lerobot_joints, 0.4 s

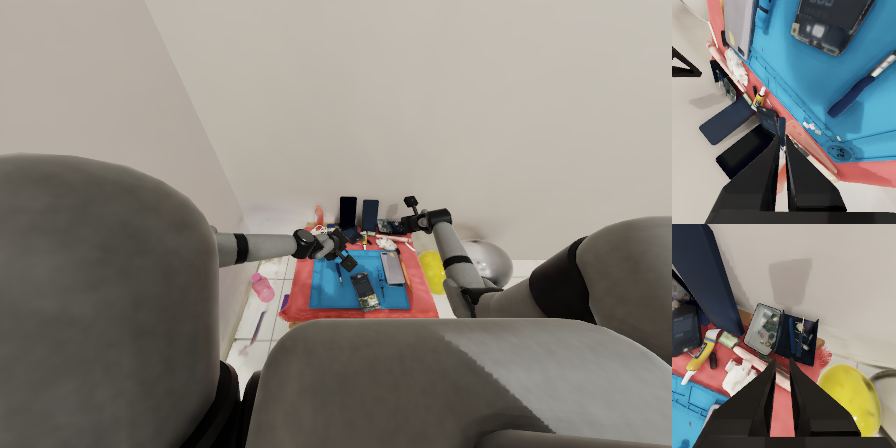R joints -9 8 4 -85 -10 47 -32, 644 -231 78, 62 24 -75, 29 -95 -6, 16. L joints -44 38 -78 -91 -47 7 -21, 511 36 94, 47 -40 -78, -42 68 -60, 6. Torso joints 256. Base. Camera 64 61 667, 71 0 -71, 0 -100 0
{"right_j1.pos": -9.0, "right_j2.pos": 8.0, "right_j3.pos": 4.4, "right_j4.pos": -84.7, "right_j5.pos": -10.2, "right_j6.pos": 47.5, "right_j7.pos": -31.8, "right_grip.pos": 17, "left_j1.pos": -43.7, "left_j2.pos": 37.9, "left_j3.pos": -77.7, "left_j4.pos": -90.9, "left_j5.pos": -47.0, "left_j6.pos": 7.0, "left_j7.pos": -21.5, "left_grip.pos": 7, "t1.pos": 255.7, "forward.pos": 0.0, "left.pos": 0.0, "turn_left.pos": 0.0}

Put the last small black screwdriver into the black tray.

{"right_j1.pos": -4.0, "right_j2.pos": 11.6, "right_j3.pos": 2.8, "right_j4.pos": -96.2, "right_j5.pos": -5.9, "right_j6.pos": 54.6, "right_j7.pos": -38.0, "right_grip.pos": 18, "left_j1.pos": -39.7, "left_j2.pos": 38.1, "left_j3.pos": -76.2, "left_j4.pos": -94.6, "left_j5.pos": -44.1, "left_j6.pos": 15.2, "left_j7.pos": -17.7, "left_grip.pos": 1, "t1.pos": 255.7, "forward.pos": 0.0, "left.pos": 0.0, "turn_left.pos": 0.0}
